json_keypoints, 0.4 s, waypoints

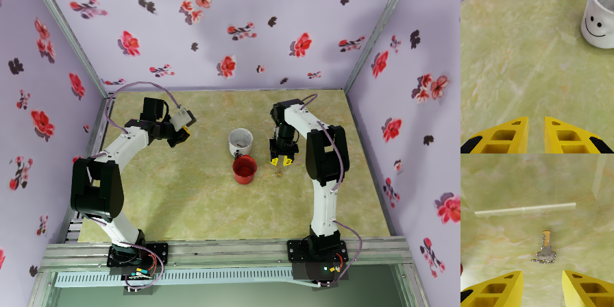R 321 -207 48, -33 5 -94, -7 -100 -2, 29. L 413 150 133, 45 -52 -73, -84 -53 -13, 11. Camera -162 -8 947, 51 -1 -86, -2 -100 0
{"right": {"points": [360.3, -212.8, 160.6, 322.4, -182.5, 48.1, 318.8, -231.8, 46.9]}, "left": {"points": [359.2, 213.0, 220.6, 399.7, 141.9, 131.4, 425.9, 158.7, 135.5]}}

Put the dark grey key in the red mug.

{"right": {"points": [362.5, -211.9, 130.7, 322.1, -184.3, 18.2, 319.9, -234.5, 18.0]}, "left": {"points": [359.2, 213.0, 220.5, 399.7, 141.9, 131.4, 426.0, 158.7, 135.5]}}
